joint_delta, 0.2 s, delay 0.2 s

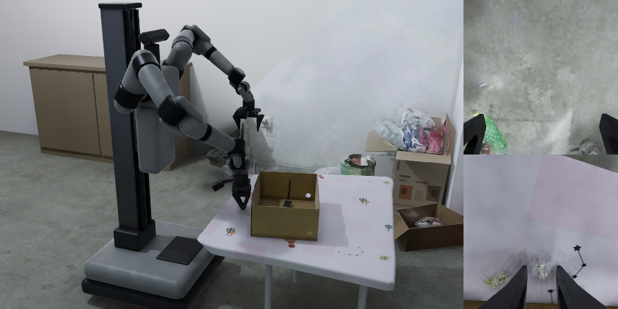R joints -59 30 -86 -84 -65 -38 -41, 387 -76 17, 9 3 -100, -26 96 0, 23. L joints -60 107 -80 -121 -4 5 -53, 247 410 172, 0 0 -100, -100 -2 0, 89. Camera 917 -1654 830, -32 88 -34, 94 34 0

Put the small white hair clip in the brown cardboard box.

R506496502507497504500477 L500500500500500500500499
